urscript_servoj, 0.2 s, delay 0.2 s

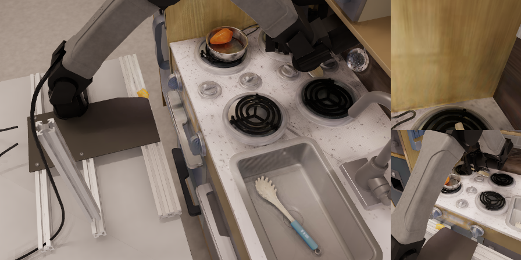R joints -11 135 92 -15 -75 -64, 513 61 114, 31 92 -22, 95 -29 12, 74. Camera 101 -533 675, 17 56 -81, 96 -29 0
servoj([-0.1836, 2.3501, 1.5989, -0.2604, -1.3006, -1.1204])
rq_move(0)

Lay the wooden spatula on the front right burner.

servoj([-0.1573, 2.4481, 1.7240, -0.2320, -1.3041, -1.0320])
